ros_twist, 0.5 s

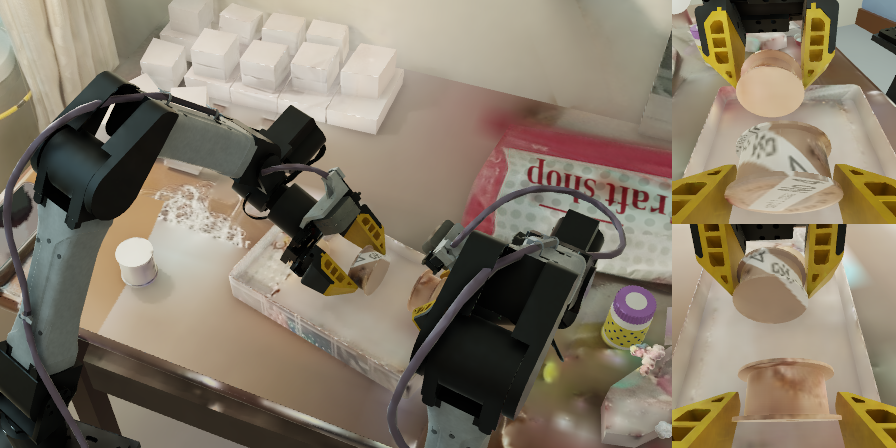R 306 -151 85, 23 76 -61, 96 -26 4, 57. L 320 -52 82, -23 -91 -35, -96 26 -5, 56. Camera -385 -273 1052, 60 22 -77, 34 -94 0

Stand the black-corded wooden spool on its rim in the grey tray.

right_twist: {linear: {x: -0.001, y: 0.001, z: -0.001}, angular: {x: 0.01, y: 0.01, z: 0.00}}
right_gripper: {position: 0.041}
left_twist: {linear: {x: 0.001, y: 0.000, z: -0.001}, angular: {x: 0.01, y: -0.01, z: 0.00}}
left_gripper: {position: 0.042}
